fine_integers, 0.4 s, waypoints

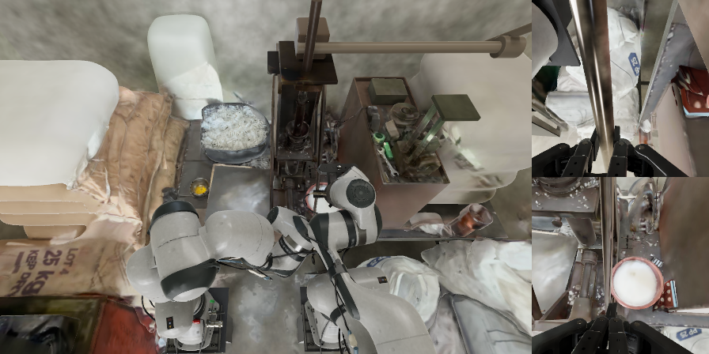R 319 -241 388, 49 -1 -87, -1 -100 0, 1. L 190 -299 206, -6 -75 -66, 100 -4 -5, 21. Camera -171 -8 1266, 54 -1 -84, -1 -100 0
31871,-24089,38791,30350,-107,7976,57,18951,-29910,20584,17523,17257,-8412,2085

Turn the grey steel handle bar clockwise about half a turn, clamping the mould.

31873,-24085,38793,30351,-94,7973,37,18632,-29878,14887,18479,18687,-6661,37
